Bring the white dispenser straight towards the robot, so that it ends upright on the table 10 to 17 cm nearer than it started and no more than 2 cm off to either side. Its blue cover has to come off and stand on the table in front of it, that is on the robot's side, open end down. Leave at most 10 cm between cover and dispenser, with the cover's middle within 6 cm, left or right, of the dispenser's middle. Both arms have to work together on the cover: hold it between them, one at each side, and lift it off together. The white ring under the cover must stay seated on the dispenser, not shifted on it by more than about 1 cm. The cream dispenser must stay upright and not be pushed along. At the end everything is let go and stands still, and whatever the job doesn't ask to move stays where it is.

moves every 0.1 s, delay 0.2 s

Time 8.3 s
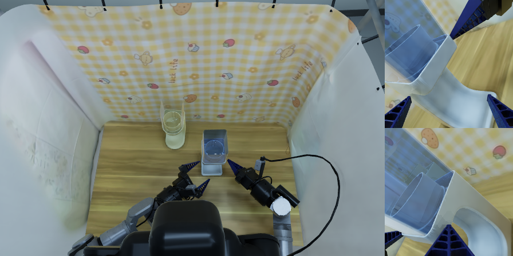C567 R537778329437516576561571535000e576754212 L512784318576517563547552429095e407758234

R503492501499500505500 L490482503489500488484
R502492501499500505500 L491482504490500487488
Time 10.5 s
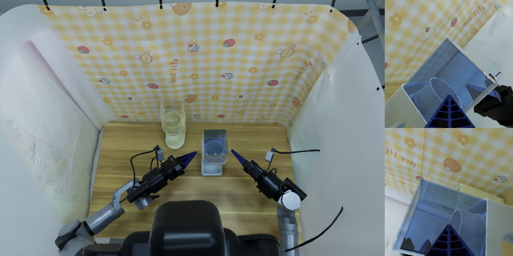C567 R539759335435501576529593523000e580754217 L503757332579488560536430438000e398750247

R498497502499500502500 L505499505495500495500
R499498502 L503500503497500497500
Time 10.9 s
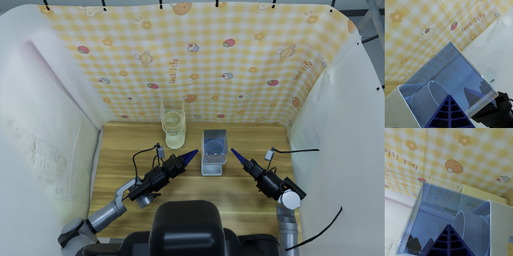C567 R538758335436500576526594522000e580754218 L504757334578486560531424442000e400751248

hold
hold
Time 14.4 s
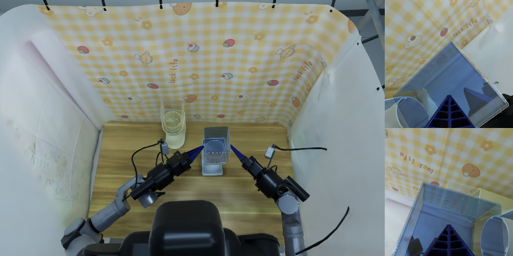C567 R535742332437500578527594522000e586749214 L510742331578487561531423444000e402752247

R493498467 L505496466501504499500
R492499462 L504496462501504500500
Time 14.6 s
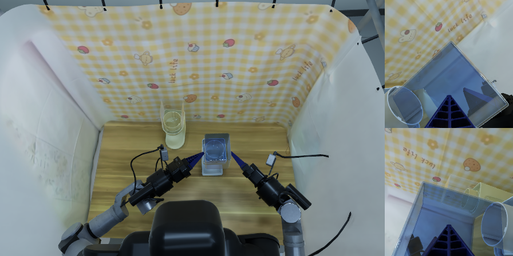C567 R535742325437500578527594521000e584748207 L510742325580487559529423443000e400753243

R492499465 L504496465500504499500
R492505467 L504503467500504500500
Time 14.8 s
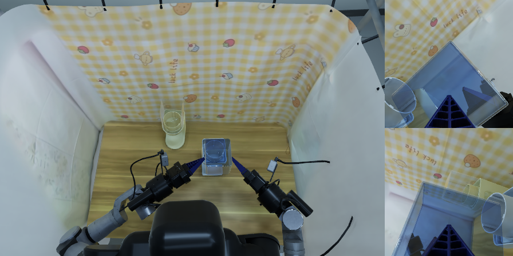C567 R536742319438500578527594521000e581746201 L511742318581487557528424442000e399753240

R492512465500497499500 L504510465501504502500
R492511472500497499500 L504510471500503501500
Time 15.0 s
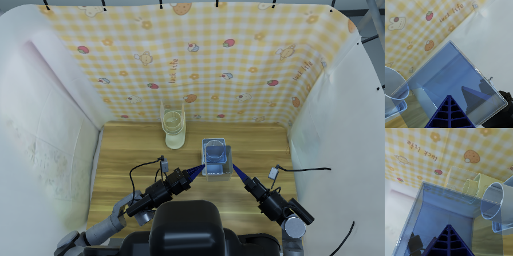C567 R536743313438500578527594521000e577744194 L511743312582487556527424442000e397752236

R491518480500497498500 L504516480500502503500
R491527483500497496500 L503525483501502505500
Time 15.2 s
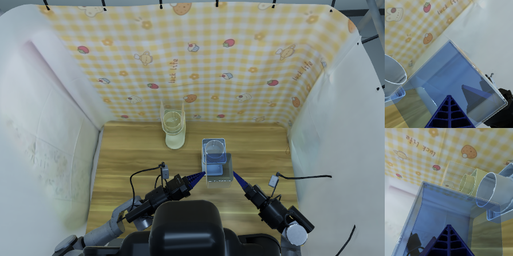C567 R536746307438501578529593521000e572742189 L512746306583488554528424441000e396752232

R490528485500497497500e497494493 L502527486501502505500
R490528489500497497500e502495496 L502530490500501507500
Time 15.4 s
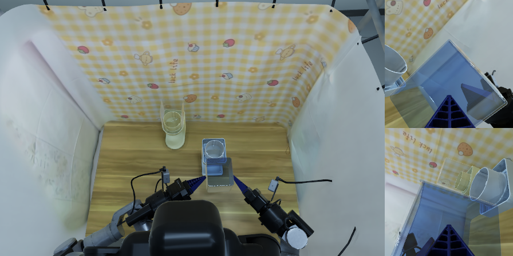C567 R537751304438503579532592522000e569741187 L512750303584491553530425440000e396752230

R490532491499496496500 L503533492500501508500
R491531492500496495500 L503532493501501508500
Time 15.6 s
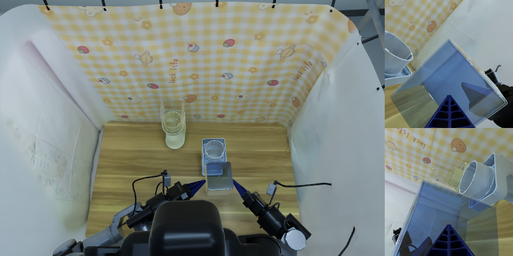C567 R537757302438505579536591522000e568741186 L512756301585494553532427440000e395751229

R491530493500497495500 L503531494501501508500
R491531493500498496500 L503532494501500508500
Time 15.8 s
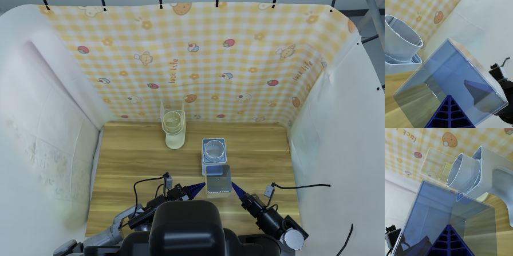C567 R537766301438510578541589522000e568741186 L512766300585501552538430440000e396752229

R491530493501497496500e503501502 L503531494501500508500
R491531494500497496500e506501503 L503531493500501507500
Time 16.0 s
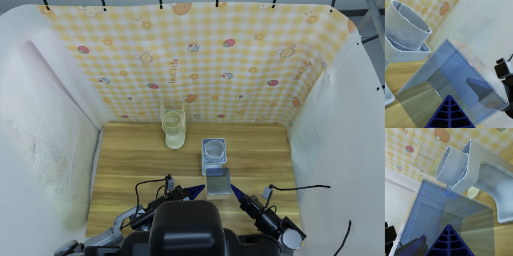C567 R537772300439512578544587522000e567742187 L512771299585505552542432440000e396752228

R491533494499498495500 L503532494501501507500
R491529494500498496500 L503529495501501507500
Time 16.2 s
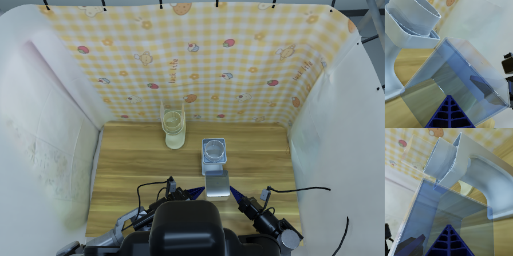C567 R537779300439514578548585522000e567742187 L512779298584511553546435440000e397753227

R492527496501498497500 L503526495500500505500
R492526497 L504525496501500504500
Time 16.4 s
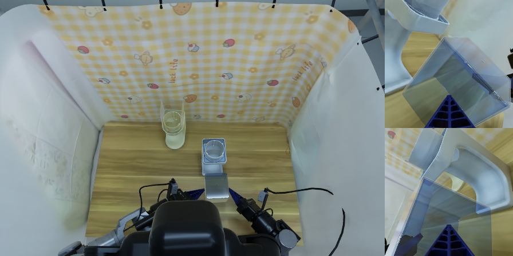C567 R537786299440518578552582522000e567743188 L512786297584516552550438439000e398754227

R492518497500498500500 L504517497
R492514497e500504504 L503513498500501501500
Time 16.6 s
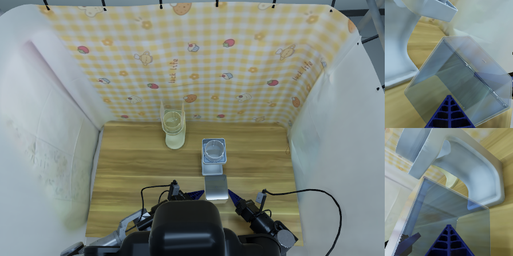C567 R537792298440519578555581523000e566745189 L512792297583520553553440440000e400755227

R492513498500498500500 L503512498501501501500
R492511498 L504508498
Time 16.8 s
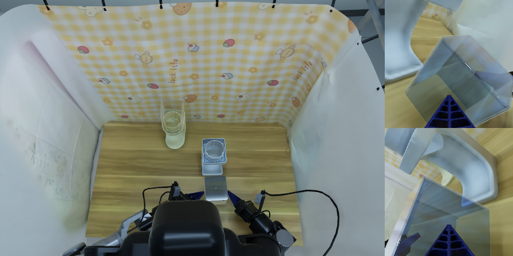C567 R537796298440520578555580523000e565746191 L512797297582521553554441440000e401755227

R493508499 L504505498
R493506499 L504504499
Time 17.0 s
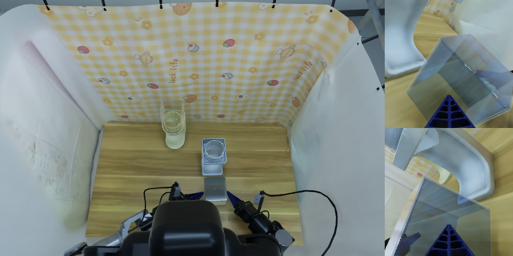C567 R537800298440521577556580522000e565747192 L512801296582522553555442439000e402756227

R493503499 L504501499
R495501499 L502499500
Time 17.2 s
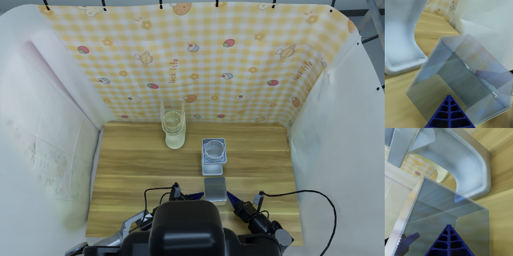C567 R537802298440521577556580522000e565748192 L512802296582522553554442440000e403756227

R497500500 L499499500
R498500500 L499500500
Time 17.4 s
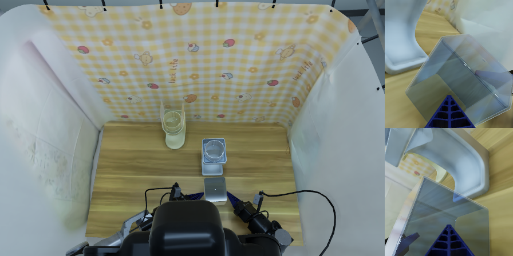C567 R537803298440521577556580522000e565748193 L512803296582522553554442439000e403757227

R501499501 L497499501
R503499502 L495499502
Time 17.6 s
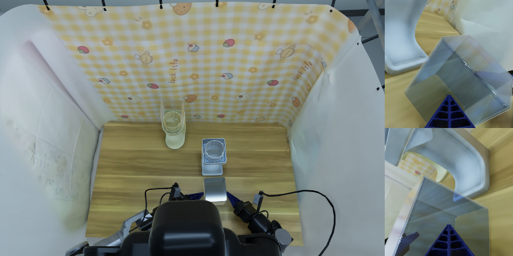C567 R536803298439520577555580523000e565749194 L511803296582521552554442439000e403756227

R504499502 L496499502
R502499500 L498499501
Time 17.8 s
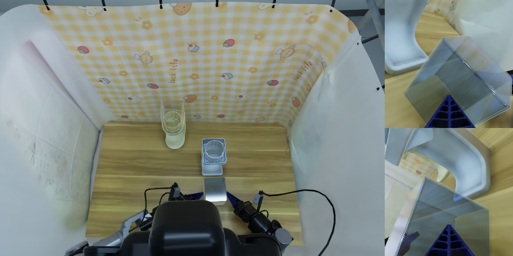C567 R537803298439520576555580523000e566749194 L511803297583521552553442439000e402756228

R501499500
hold
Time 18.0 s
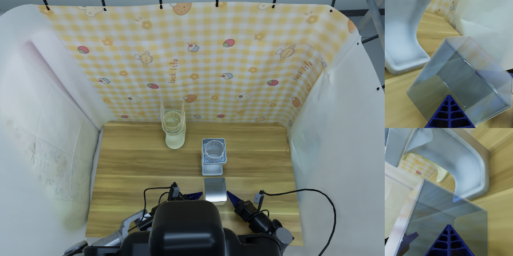C567 R537803299439520576555580523000e566749195 L510803297583521552553442439000e402756228

hold
R504495500 L496495500
R508491500 L493492500
R510482501 L492487502
